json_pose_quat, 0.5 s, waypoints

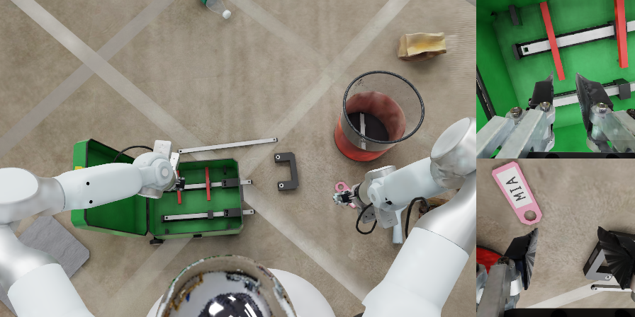R 361 -360 119, 20 14 -97, -24 97 10, 53. L 440 147 132, 11 -6 -99, -25 -97 3, 19. Camera 99 -10 1425, 30 -3 -95, -10 -99 0
{"right": {"position": [0.361, -0.360, 0.119], "rotation": [0.107, -0.115, 0.986, 0.061], "gripper": 0.053}, "left": {"position": [0.440, 0.147, 0.132], "rotation": [0.022, 0.990, -0.126, 0.059], "gripper": 0.019}}

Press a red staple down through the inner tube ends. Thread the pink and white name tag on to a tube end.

{"right": {"position": [0.366, -0.412, 0.124], "rotation": [0.140, -0.259, 0.955, 0.046], "gripper": 0.054}, "left": {"position": [0.453, 0.147, 0.135], "rotation": [0.003, 0.999, -0.015, 0.041]}}
